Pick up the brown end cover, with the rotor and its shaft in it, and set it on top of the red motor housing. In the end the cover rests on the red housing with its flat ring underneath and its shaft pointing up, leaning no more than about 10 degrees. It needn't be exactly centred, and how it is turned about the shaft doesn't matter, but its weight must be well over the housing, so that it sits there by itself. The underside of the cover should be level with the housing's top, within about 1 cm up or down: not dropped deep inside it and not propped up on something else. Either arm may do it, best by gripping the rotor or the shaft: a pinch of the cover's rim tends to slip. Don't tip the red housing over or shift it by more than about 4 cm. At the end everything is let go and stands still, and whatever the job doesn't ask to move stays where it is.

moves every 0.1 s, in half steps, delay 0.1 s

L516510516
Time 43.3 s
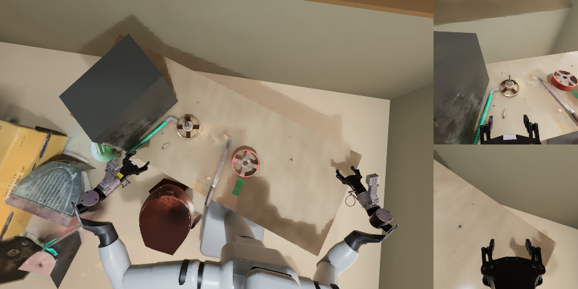C583 R659773254483558579597497523071e626760140 L415741265548558565580502439070e410720150

L532518533
L545522543498502500500
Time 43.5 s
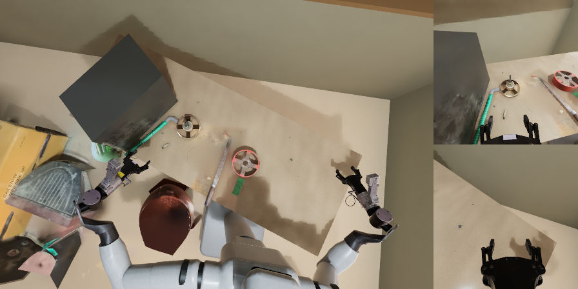C583 R659773254483558579597497523071e626760140 L417743268548558565580501440070e410720151

L547522545496502502500
L549524547
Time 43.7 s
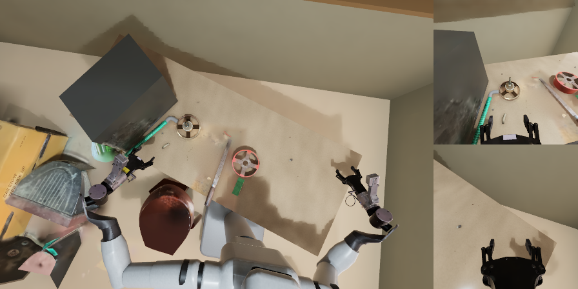C583 R659773254483558579597497523071e626760140 L421746273548560565580501440070e409719154

L551524549
L547524543498500500500
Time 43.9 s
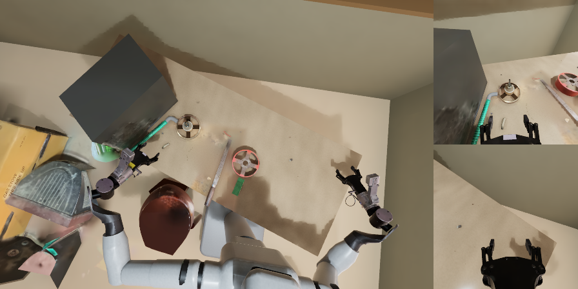C583 R659773254483558579597497523071e626760140 L426749278548560564580501440070e408717157

L545524543
L547526547498502502500e491456543
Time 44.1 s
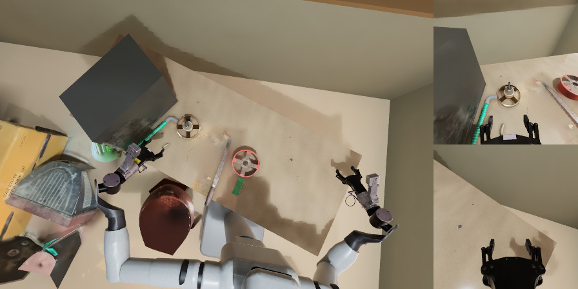C583 R659773254483558579597497523071e626760140 L431751282548560564580500440070e407714161

L541526544e491448547
L539532540496502504500
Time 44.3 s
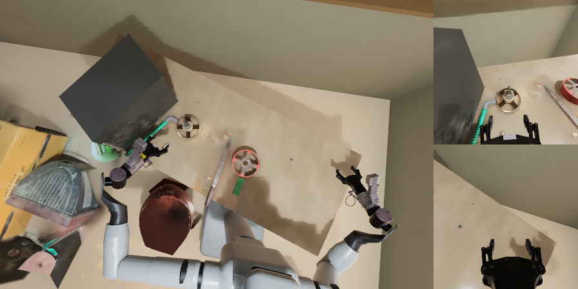C583 R659773254483558579597497523071e626760140 L436752288548559565580501440070e407710166

L540542540494500505500
L538538538494500505500
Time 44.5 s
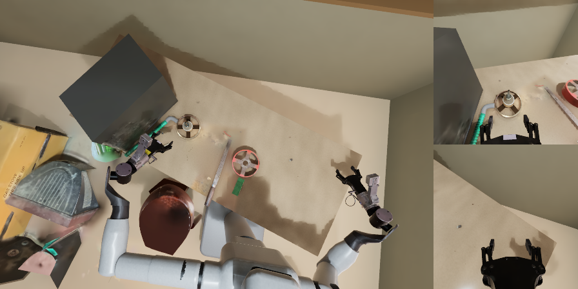C583 R659773254483558579597497523071e626760140 L440756292547560564580500440070e407703171

L536540538494500505500
L534546539494500505500
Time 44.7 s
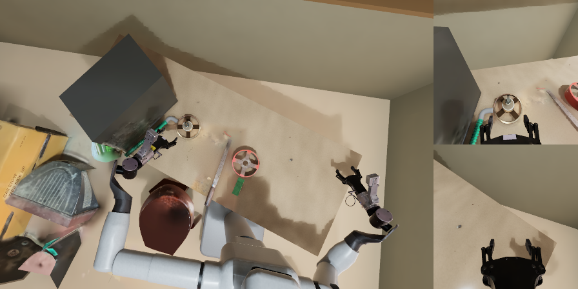C583 R659773254483558579597497523071e626760140 L444758297547560564581500441070e408695179

L532548533494502505500
L518536516494502505500
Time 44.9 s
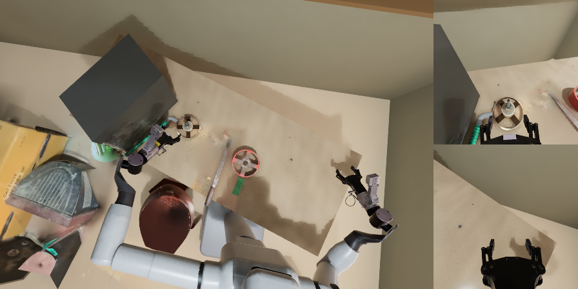C583 R659773254483558579597497523071e626760140 L448761301547561563580500440070e410689185

L513530513494500505500
L514524519
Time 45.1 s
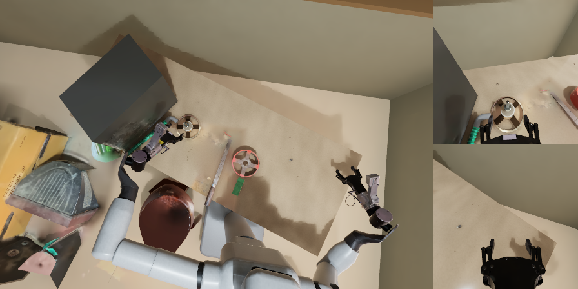C583 R659773254483558579597497523071e626760140 L449764302546563563581500441070e412687190

L516526516
L511524511
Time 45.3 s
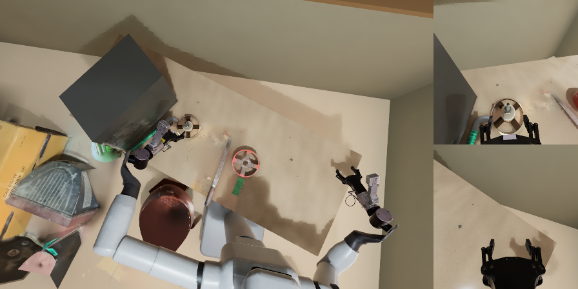C583 R659773254483558579597497523071e626760140 L451766304546563562580500441070e414686193

L509518509
L507514509
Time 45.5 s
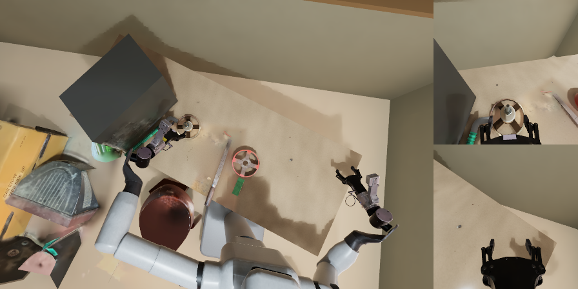C583 R659773254483558579597497523071e626760140 L452767305546563562580500440070e415686195

L507512507
L505512506e501514506
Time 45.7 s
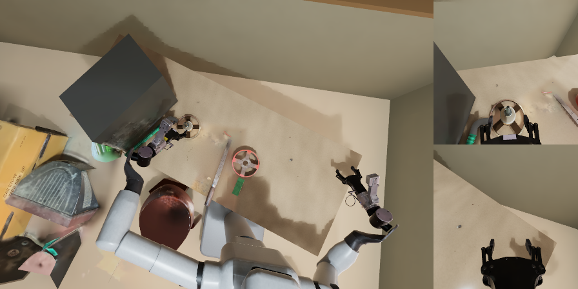C583 R659773254483558579597497523071e626760140 L453768306546564562580500440070e416686196

L505512506e500518504
L503514506
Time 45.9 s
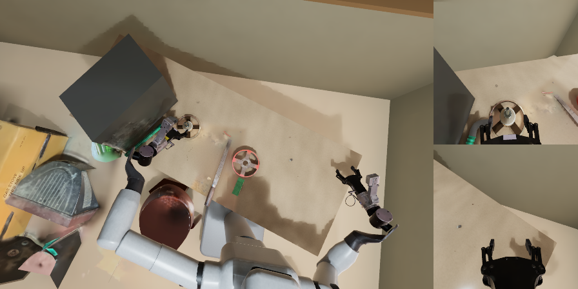C583 R659773254483558579597497523071e626760140 L453769307546563562580500440070e416687197

L502512504
L502506502
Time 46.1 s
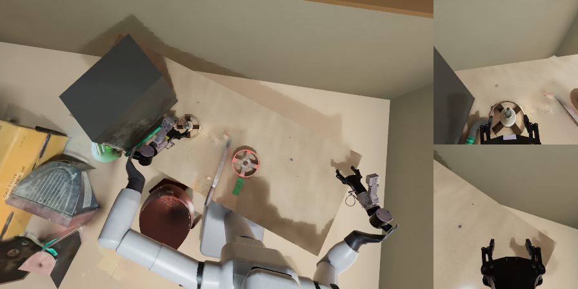C583 R659773254483558579597497523071e626760140 L454770307546564562580500440070e416688197

hold
hold
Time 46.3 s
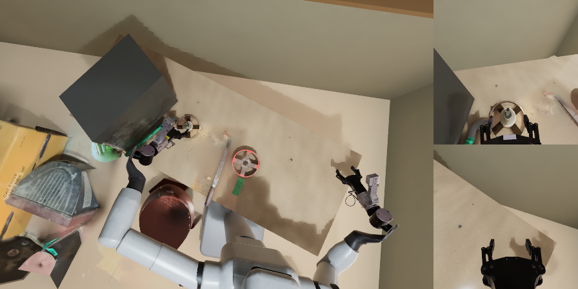C583 R659773254483558579597497523071e626760140 L454770308546564562580500440070e416688198

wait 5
L507516509498500500473
L514530517498500500473
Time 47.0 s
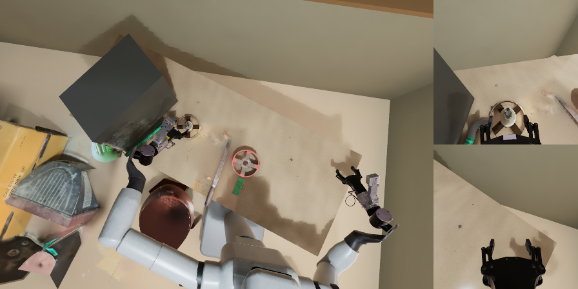C583 R659773254483558579597497523071e626760140 L454771308546564562581500441062e417688199

L516534516500502502482
L507522507
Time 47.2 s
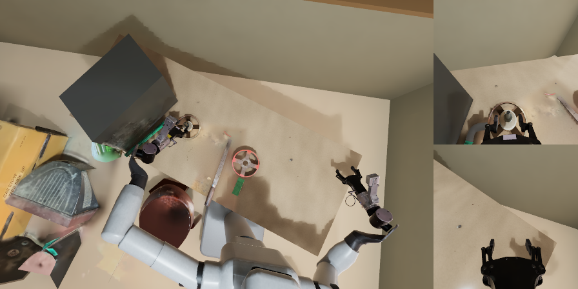C583 R659773254483558579597497523071e626760140 L456774310546564562580500440044e419689202

L505518506
L507516509
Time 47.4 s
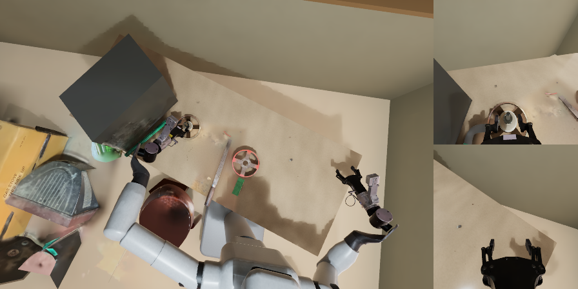C583 R659773254483558579597497523071e626760140 L456775311546564562580501440044e420689204

L509516507
L505514506e503514508
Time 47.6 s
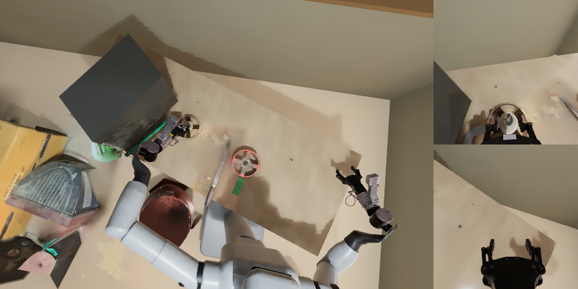C583 R659773254483558579597497523071e626760140 L457777312546564562580501440044e421690205

L505512506
L502512504
